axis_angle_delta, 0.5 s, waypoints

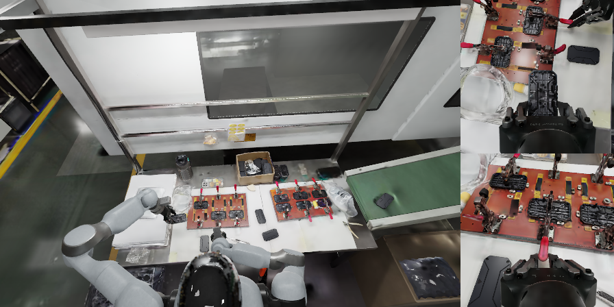R 424 33 281, 57 7 -82, 12 -99 0, 20. L 485 285 396, 4 -27 -96, -99 -12 -1, 56. Camera -60 -54 1649, 64 -2 -77, -6 -100 -3

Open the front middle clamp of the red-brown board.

right position: -0.8 0.0 2.5; rotation: -0.05 -1.00 0.00 0.5; gripper: 0.7
left position: -11.3 10.2 -1.2; rotation: -0.03 0.05 1.00 9.0; gripper: 4.0
